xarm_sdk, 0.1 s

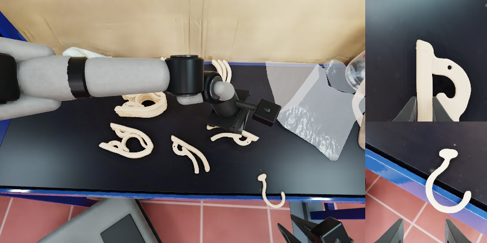R 527 -197 50, 6 79 -61, 100 -8 0, 31. L 585 24 36, 23 -44 -87, -89 -45 0, 11. Camera 365 -80 550, 21 36 -91, 83 -56 -3
right.set_servo_cartesian([527.0, -197.5, 50.1, 179.8, -52.1, 85.5])
right.set_gripper_position(289)
left.set_servo_cartesian([584.6, 23.5, 36.2, -179.9, -29.7, -63.0])
left.set_gripper_position(108)

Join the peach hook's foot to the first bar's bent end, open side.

right.set_servo_cartesian([532.3, -169.0, 45.9, 179.3, -52.5, 85.7])
right.set_gripper_position(296)
left.set_servo_cartesian([584.6, 23.4, 36.3, -179.8, -29.7, -63.1])
left.set_gripper_position(0)
